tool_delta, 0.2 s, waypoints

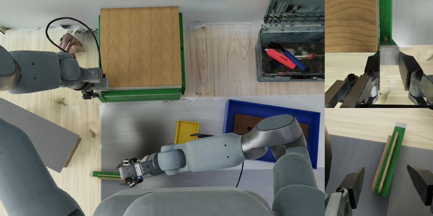R -166 1273 -33, -67 71 -19, -28 0 96, 59. L -241 1183 275, 15 99 0, 3 0 -100, 22. Camera 1330, 0 98 18, 100 0 0

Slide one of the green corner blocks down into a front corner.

R500500500500500500499 L499498506500500499478
